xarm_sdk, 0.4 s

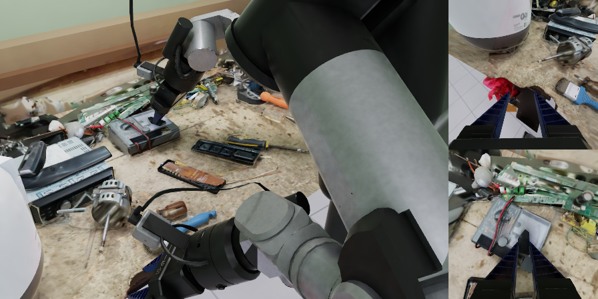R 569 3 56, 54 19 -82, 35 -94 1, 24. L 172 348 59, 71 39 -59, 47 -88 -1, 55. Camera -225 549 637, 57 -58 -59, -71 -70 0
right.set_servo_cartesian([568.7, 2.9, 55.7, 179.4, -35.1, 20.7])
right.set_gripper_position(197)
left.set_servo_cartesian([172.1, 348.4, 59.5, -179.3, -54.1, 27.7])
left.set_gripper_position(456)

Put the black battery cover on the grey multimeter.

right.set_servo_cartesian([568.8, 3.8, 56.3, 179.7, -35.6, 20.6])
right.set_gripper_position(347)
left.set_servo_cartesian([172.1, 348.3, 59.3, -179.3, -54.1, 27.7])
left.set_gripper_position(463)
